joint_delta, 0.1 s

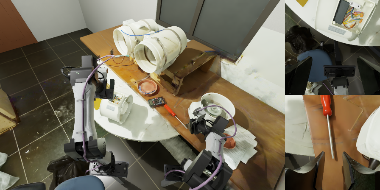R joints -37 66 33 -23 -52 -51, 265 -260 77, 74 43 -51, 51 -86 2, 34. L joints 12 85 109 -87 6 9, 274 254 281, 46 -1 -89, 2 -100 2, 87. Camera -120 34 827, 62 2 -78, 6 -100 2

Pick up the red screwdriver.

R485529476581424452499
